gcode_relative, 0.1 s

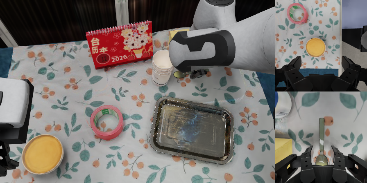R 615 -212 30, 0 0 -100, -99 -12 0, 38. L 327 242 308, -1 -1 -100, -100 3 1, 85. Camera 182 18 785, 43 -4 -90, -9 -100 0

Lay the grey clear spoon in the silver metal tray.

T1 G91 G1 X-0.2 Y-0.5 Z-1.8 A0.0 B0.0 C0.0 S38.6
